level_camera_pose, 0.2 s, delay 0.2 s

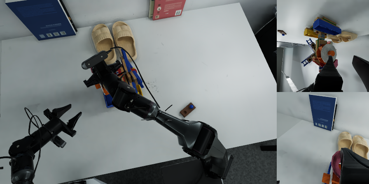R -156 646 305, -50 49 71, 82 0 58, 0. L -250 739 145, 51 50 70, -81 -1 59, 47. Camera 930, 0 96 29, 100 0 0
R461661326450549571582500558000 L437685286551550570419499559047

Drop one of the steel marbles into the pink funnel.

R462662327451550571582500557000
